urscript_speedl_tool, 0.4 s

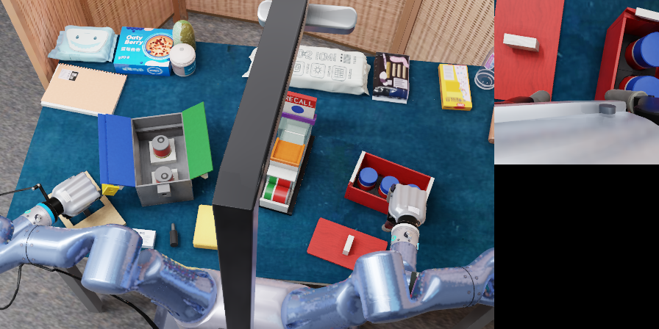R 344 1370 622, -33 92 18, 25 -10 96, 58, tips -23 68 136, -29 143 136, -29 83 76, -47 87 73, -63 88 64. L -418 1418 669, -4 100 6, 79 -1 62, 27, tips 32 84 133, 38 131 131, 36 85 76, 53 87 71, 71 91 66. Camera 1463, 0 87 48, 100 0 0

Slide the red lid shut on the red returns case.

speedl(in_tool([0.066, -0.093, 0.058, 0.02, 0.38, 0.20]), a=5) # right
rq_move(87) # right
set_thumb([0.000, 0.000, 0.000]) # right
set_index([0.000, 0.000, 0.000]) # right
set_middle([0.000, 0.000, 0.000]) # right
set_ring([0.000, 0.000, 0.000]) # right
set_little([0.000, 0.000, 0.000]) # right
speedl(in_tool([0.000, 0.000, 0.000, 0.00, 0.00, 0.00]), a=5) # left
rq_move(190) # left
set_thumb([0.000, 0.000, 0.000]) # left
set_index([0.000, 0.000, 0.000]) # left
set_middle([0.000, 0.000, 0.000]) # left
set_ring([0.000, 0.000, 0.000]) # left
set_little([0.000, 0.000, 0.000]) # left
